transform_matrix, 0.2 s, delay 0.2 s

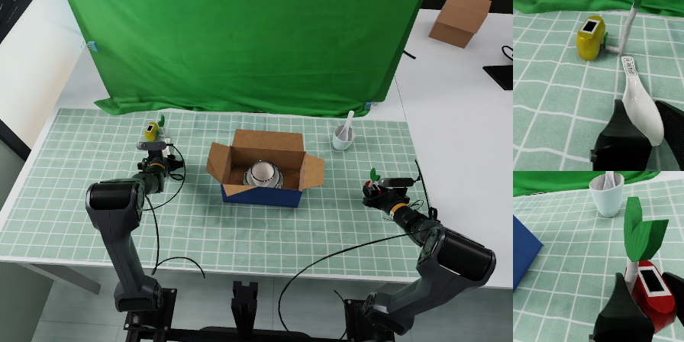R 367 -334 70, 79 25 -57, 19 -97 -16, 43. L 469 355 22, 78 11 -61, 14 -99 0, 37. Camera -121 29 938, 52 1 -85, 6 -100 3
right matrix: 0.588 0.192 0.785 0.367 -0.019 -0.968 0.251 -0.334 0.808 -0.163 -0.566 0.070; gripper: 0.043
left matrix: 0.605 0.141 0.783 0.469 0.082 -0.990 0.115 0.355 0.792 -0.005 -0.611 0.022; gripper: 0.037

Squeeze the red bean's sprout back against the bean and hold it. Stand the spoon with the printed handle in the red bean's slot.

right matrix: 0.512 0.394 0.763 0.296 0.079 -0.906 0.415 -0.236 0.855 -0.153 -0.495 0.093; gripper: 0.036
left matrix: 0.670 -0.114 0.734 0.408 -0.261 -0.961 0.089 0.335 0.695 -0.251 -0.674 0.073; gripper: 0.030
